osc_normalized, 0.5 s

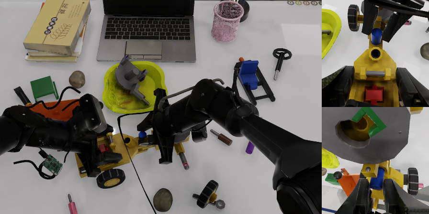R 367 -5 87, 12 61 -79, -98 -7 -20, 17. L 346 69 84, 23 -66 -72, -95 -32 -1, 54. Camera 6 -37 726, 56 -1 -83, -1 -100 0

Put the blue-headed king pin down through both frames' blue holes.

[0.000, -0.005, 0.000, 0.000, 0.000, 0.000, 1.00, 0.001, 0.002, -0.001, 0.000, 0.000, 0.000, -0.06]
